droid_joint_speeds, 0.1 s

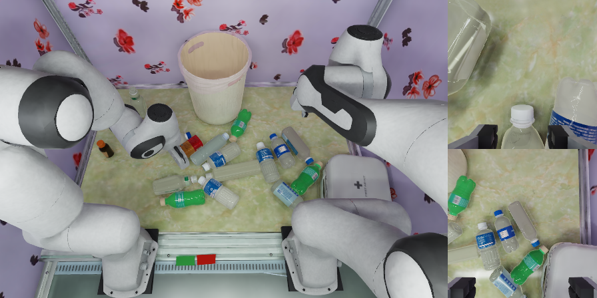R joints -1 -38 -1 -158 -1 121 45, 333 -317 319, 2 0 -100, -3 -100 0, 78. L joints -6 6 -10 -162 36 170 -133, 337 180 86, 8 7 -99, 80 59 11, 41. Camera -127 -27 938, 48 1 -87, -1 -100 -2

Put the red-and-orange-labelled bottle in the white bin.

[0.00, 0.00, 0.00, 0.00, 0.00, 0.00, 0.00, 0.00, -0.65, 0.64, 0.83, 0.37, 1.21, 0.33, -1.08, 0.45]
